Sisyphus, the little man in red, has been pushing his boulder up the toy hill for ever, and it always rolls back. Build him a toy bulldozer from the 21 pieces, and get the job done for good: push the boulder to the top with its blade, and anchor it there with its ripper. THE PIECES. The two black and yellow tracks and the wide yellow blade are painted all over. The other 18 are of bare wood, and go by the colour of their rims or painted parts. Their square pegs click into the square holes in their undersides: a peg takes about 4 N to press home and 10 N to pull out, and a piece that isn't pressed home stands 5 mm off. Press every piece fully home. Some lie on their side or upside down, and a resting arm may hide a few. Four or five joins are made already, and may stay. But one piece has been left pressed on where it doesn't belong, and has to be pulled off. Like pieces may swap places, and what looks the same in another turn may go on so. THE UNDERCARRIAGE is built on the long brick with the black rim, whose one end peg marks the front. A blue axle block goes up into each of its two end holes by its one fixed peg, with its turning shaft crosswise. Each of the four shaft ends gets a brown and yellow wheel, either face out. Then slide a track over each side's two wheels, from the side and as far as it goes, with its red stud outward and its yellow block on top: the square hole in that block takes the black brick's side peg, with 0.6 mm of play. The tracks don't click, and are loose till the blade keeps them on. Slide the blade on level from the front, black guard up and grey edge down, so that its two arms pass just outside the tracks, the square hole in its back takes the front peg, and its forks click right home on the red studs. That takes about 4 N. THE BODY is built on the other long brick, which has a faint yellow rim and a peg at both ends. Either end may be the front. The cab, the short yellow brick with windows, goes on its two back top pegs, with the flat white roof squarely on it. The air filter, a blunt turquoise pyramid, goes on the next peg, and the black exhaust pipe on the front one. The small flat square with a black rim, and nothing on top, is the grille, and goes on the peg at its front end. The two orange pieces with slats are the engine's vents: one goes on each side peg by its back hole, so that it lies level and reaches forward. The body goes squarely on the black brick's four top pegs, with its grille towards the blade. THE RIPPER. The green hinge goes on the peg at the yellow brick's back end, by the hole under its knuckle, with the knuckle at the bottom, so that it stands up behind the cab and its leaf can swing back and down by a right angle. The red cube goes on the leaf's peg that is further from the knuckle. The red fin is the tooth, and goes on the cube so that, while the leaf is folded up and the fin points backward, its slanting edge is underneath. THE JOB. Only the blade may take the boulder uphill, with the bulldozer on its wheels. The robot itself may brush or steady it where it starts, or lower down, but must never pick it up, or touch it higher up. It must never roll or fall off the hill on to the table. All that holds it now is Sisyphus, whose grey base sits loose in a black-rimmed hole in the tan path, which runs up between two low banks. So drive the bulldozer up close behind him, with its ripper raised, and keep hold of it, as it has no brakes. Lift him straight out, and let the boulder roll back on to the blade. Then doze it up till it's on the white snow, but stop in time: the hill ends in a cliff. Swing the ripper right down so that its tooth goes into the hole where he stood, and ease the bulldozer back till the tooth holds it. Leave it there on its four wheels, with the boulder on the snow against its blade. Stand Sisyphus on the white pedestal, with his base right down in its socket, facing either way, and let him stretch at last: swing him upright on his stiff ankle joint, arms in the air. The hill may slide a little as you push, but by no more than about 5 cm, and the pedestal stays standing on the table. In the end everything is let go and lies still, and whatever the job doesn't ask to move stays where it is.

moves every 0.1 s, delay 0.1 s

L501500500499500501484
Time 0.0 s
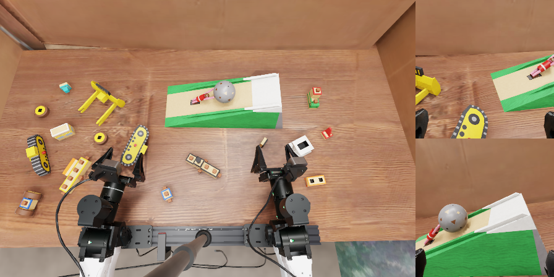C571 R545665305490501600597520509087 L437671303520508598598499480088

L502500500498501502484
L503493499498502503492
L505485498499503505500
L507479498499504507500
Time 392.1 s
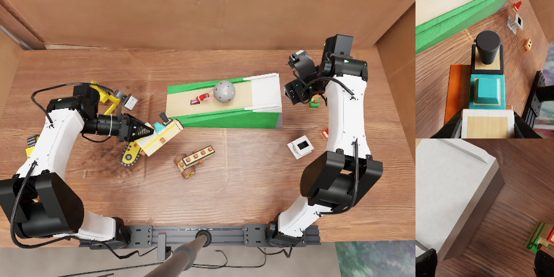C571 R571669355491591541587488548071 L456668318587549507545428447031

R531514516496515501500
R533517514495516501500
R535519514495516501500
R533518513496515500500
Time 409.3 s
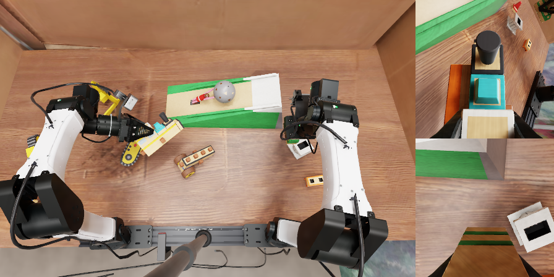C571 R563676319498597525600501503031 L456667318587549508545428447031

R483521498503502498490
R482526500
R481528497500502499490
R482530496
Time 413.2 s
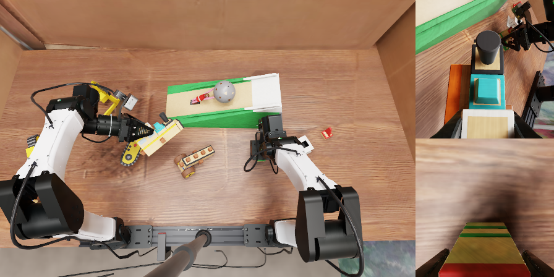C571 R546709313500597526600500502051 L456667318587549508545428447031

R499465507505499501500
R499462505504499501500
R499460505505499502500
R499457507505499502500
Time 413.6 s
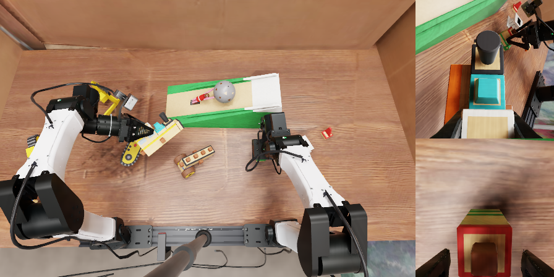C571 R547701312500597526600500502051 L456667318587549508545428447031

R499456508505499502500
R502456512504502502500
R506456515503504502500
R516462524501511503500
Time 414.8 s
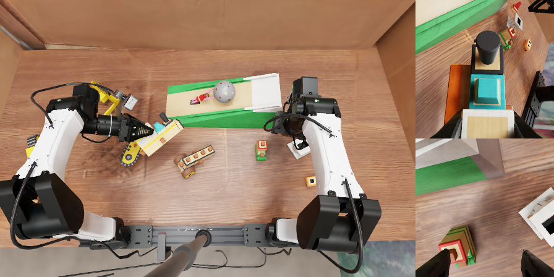C571 R561680323504598519596501473051 L456667318587549508545428447031

R528490518500515503500
R532489518498517504500
R529491517499515503500
R531494516500516503500
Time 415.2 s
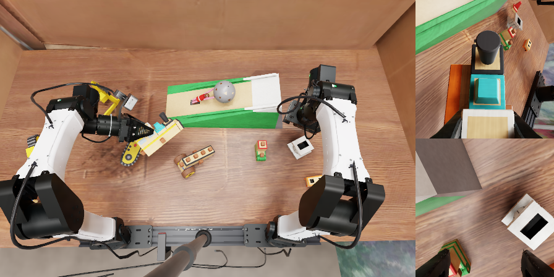C571 R571678328505599515590502457051 L456667318587549508545428447031

R534495514499517503500
R531495512499514503500
R534497510499515503500
R536498510499517504500
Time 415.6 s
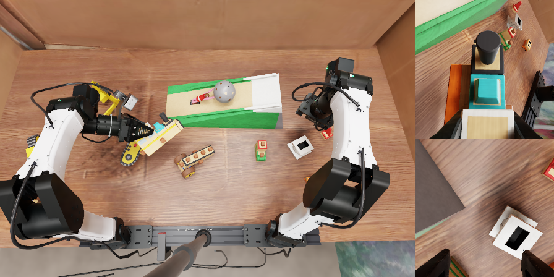C571 R581678331506599512583502444051 L456667318587549508545428447031

R532498509500515503500
R535500507499516503500
R537501506498517503500
R533500506499515503500
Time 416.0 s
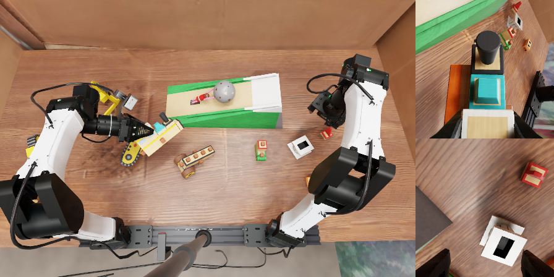C571 R591678332506600508573502432051 L456667318587549508545428447031

R536503503499516503500
R538503500499517503500
R534503501500515503500
R534511499499515503500
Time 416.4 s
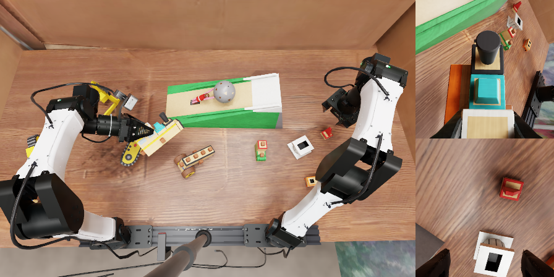C571 R602679333505600505560501420051 L456667318587549508545428447031

R534516498499514503500
R529516498499513503500
R519521498500509503500
R510522500500505502500
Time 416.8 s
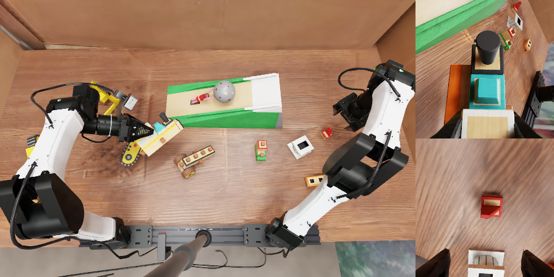C571 R611685331503600502549500413051 L456667318587549508545428447031

R504525499500503502500
R501526495498502503500
R500523494498502504500
R501519495498501503500
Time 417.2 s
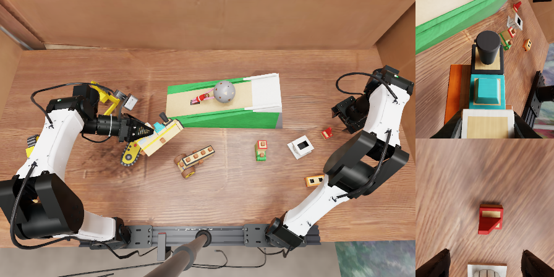C571 R612691331504600502547500412051 L456667318587549508545428447031

R501517495498501503500
R501516495498501503500
R501516495498501503500
R501517495498501503500
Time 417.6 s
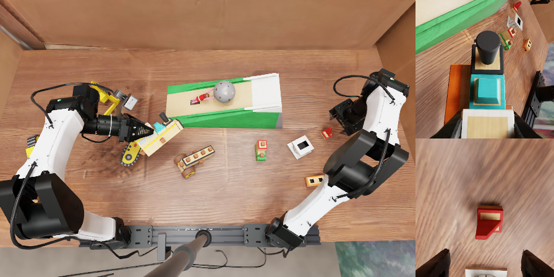C571 R612694331503600502547500412051 L456667318587549508545428447031

R501517495498501503500
R501515495498501503500
R501512496499502503500
R501510496499502503500
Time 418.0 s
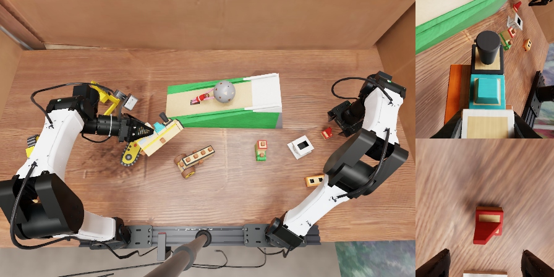C571 R612696330503600501547500412051 L456667318587549508545428447031

R502509496499501503500
R502507497499501503500
R502507497499501503500
R502507497499501503500
R502507497499501503500
R502507497
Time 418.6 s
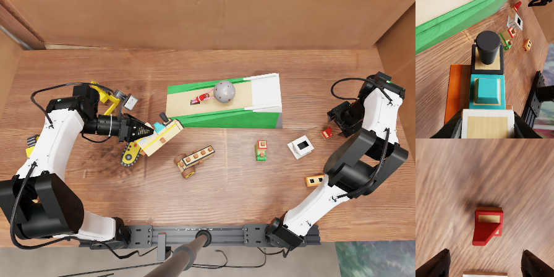C571 R612697330502600501547500412051 L456667318587549508545428447031

R502506498
R501503499
hold
hold
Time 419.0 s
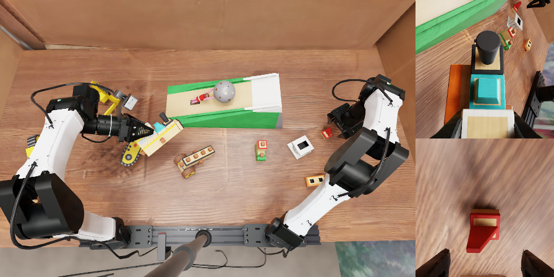C571 R612699329501600500546500411051 L456667318587549508545428447031

hold
R500502500
R500505500
R499510500
R498514499
R496520498
R495522498498500500500
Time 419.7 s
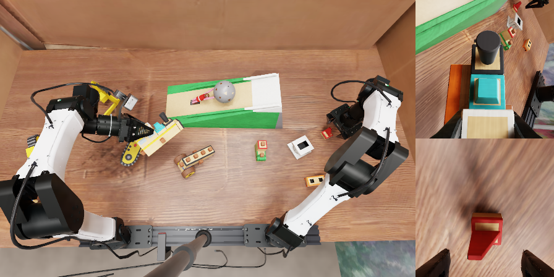C571 R612701330501600501546500411051 L456667318587549508545428447031

R495519497
R496516498
R497514499
R497514499
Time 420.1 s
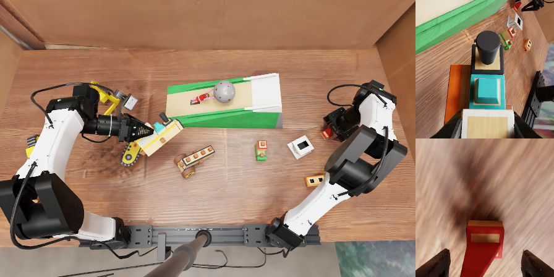C571 R612706330500600500546500411051 L456667318587549508545428447031

R497511498
R497510499
R497511500
R497512499
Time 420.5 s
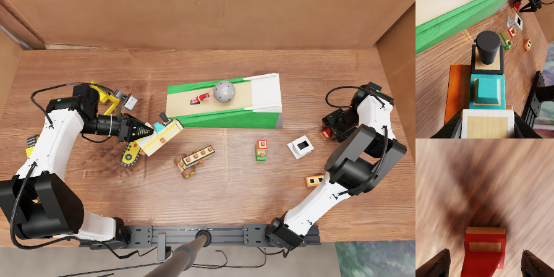C571 R612709330500600500546500411051 L456667318587549508545428447031

R497513498
R497510498
R497507499
R497505499
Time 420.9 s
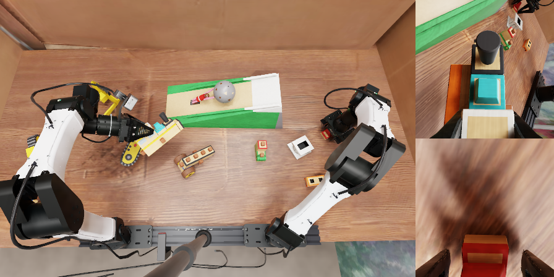C571 R612711329500600500546500411051 L456667318587549508545428447031

R497504499
R497504499
R497504499
R498503499
R498503499
R498503499
R498503499
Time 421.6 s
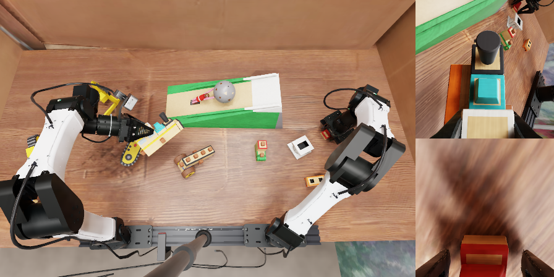C571 R612712329500600500546500411051 L456667318587549508545428447031

R498502500
R498502500
R499502500
R499502500
R498502500
R499502500
R499502500
R499502500
R498502500
R499502500
R499502500500500500460
R498502500500500500460
R498502500500500500469
R498502500499500500470
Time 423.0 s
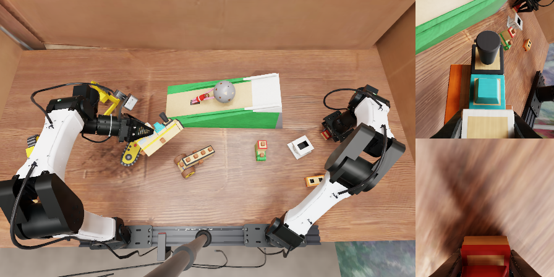C571 R612712329500600500546500411030 L456667318587549508545428447031

R498501500499500500470
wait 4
R501492504502500498490
R504484508504500497490
R504477509504500497490
R504471510505500496490
R503465512505500496490
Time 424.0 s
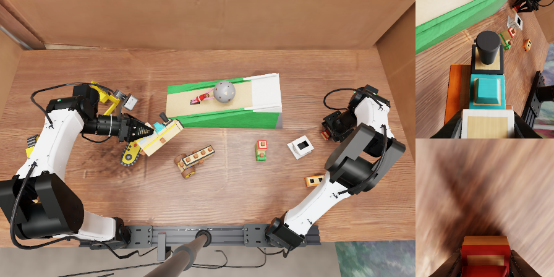C571 R612712329500600500545500411030 L456667318587549508545428447031

R499460511505500496490
R487457513506502496490
R475455513506504496490
R476458512506504496490
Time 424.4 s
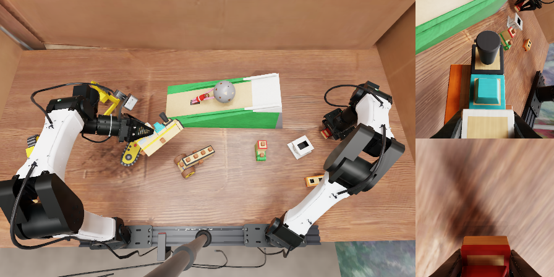C571 R609707330499600498544499410030 L456667318587549508545428447031

R472462508505506496490
R468467503504508497490
R467471500502508498490
R465471498502508498490
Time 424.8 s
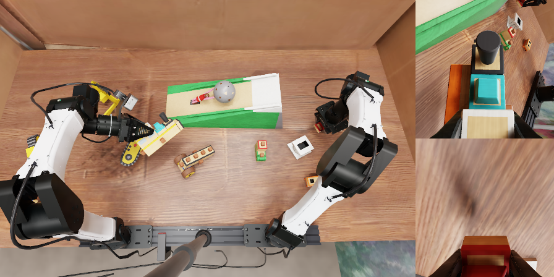C571 R599699332500600500540500408030 L456667318587549508545428447031

R464471497503509498490
R467472495503509497490
R466470495503509497490
R465470493503510497490
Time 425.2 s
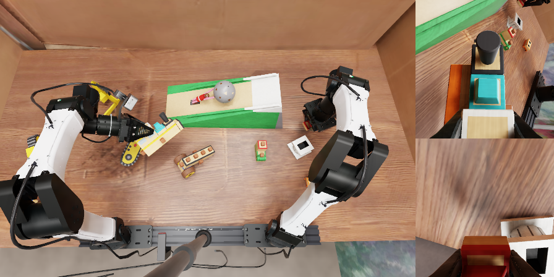C571 R586694332500600499534499406030 L456667318587549508545428447031

R469473492503509497490
R468476490503510497490
R466479487503510497490
R468482487503510497490
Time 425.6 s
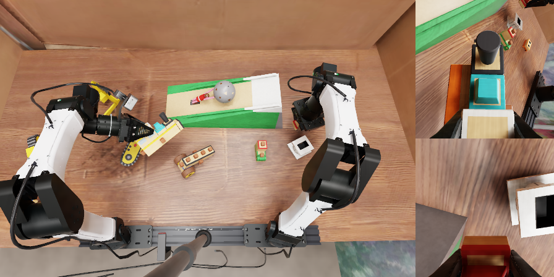C571 R575690330501600499527499404030 L456667318587549508545428447031

R467484485503510497490
R467486482503511497490
R470487483503510498490
R470488482504511498490
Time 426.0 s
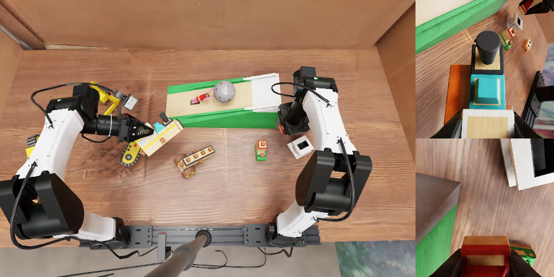C571 R562688326501600498519498402030 L456667318587549508545428447031

R471489480504512498490
R471490480504511498490
R477493484505510497490
R483497488505509498490
